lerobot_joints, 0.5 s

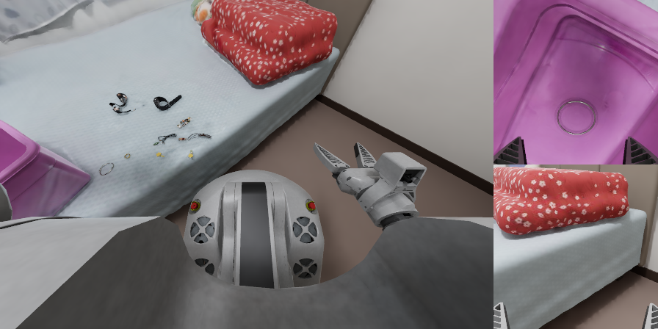R joints -148 6 8 -168 6 0 7, 287 -258 121, 94 0 -34, 0 -100 1, 119. L joints -78 10 -91 -95 -33 -63 24, 204 712 181, 5 27 -96, -100 -3 -6, 85. Base. Head 0 62. Camera 35 25 482, 46 0 -89, 0 -100 0
{"right_j1.pos": -148.2, "right_j2.pos": 5.7, "right_j3.pos": 8.3, "right_j4.pos": -168.3, "right_j5.pos": 6.5, "right_j6.pos": 0.0, "right_j7.pos": 7.3, "right_grip.pos": 99, "left_j1.pos": -78.1, "left_j2.pos": 10.3, "left_j3.pos": -91.1, "left_j4.pos": -95.3, "left_j5.pos": -33.4, "left_j6.pos": -62.6, "left_j7.pos": 23.7, "left_grip.pos": 71, "forward.pos": 0.0, "left.pos": 0.0, "turn_left.pos": 0.0, "pan.pos": 0.0, "tilt.pos": 62.1}

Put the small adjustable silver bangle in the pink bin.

{"right_j1.pos": -148.2, "right_j2.pos": 5.7, "right_j3.pos": 8.3, "right_j4.pos": -168.3, "right_j5.pos": 6.5, "right_j6.pos": 0.0, "right_j7.pos": 7.3, "right_grip.pos": 99, "left_j1.pos": -65.1, "left_j2.pos": -4.3, "left_j3.pos": -76.4, "left_j4.pos": -105.9, "left_j5.pos": -73.0, "left_j6.pos": -78.1, "left_j7.pos": -10.0, "left_grip.pos": 71, "forward.pos": 0.0, "left.pos": 0.0, "turn_left.pos": 0.0, "pan.pos": 0.0, "tilt.pos": 62.1}
